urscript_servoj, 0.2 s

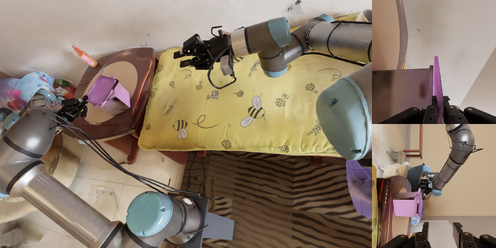R joints 125 -29 60 -211 -27 90, 465 384 222, -14 99 0, 0 0 100, 40. L joints 152 -35 54 -20 -159 -91, 396 898 133, 66 -75 0, 1 0 100, 10. Camera 6 2 729, 36 48 -80, 21 -88 -44
servoj([2.1890, -0.5049, 1.0402, -3.6741, -0.4757, 1.5707]) # right
rq_move(139) # right
servoj([2.6532, -0.6080, 0.9503, -0.3549, -2.7809, -1.5902]) # left
rq_move(227) # left

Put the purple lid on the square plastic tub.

rq_move(138) # right
servoj([2.6539, -0.6109, 0.9590, -0.3615, -2.7865, -1.5905]) # left
rq_move(154) # left
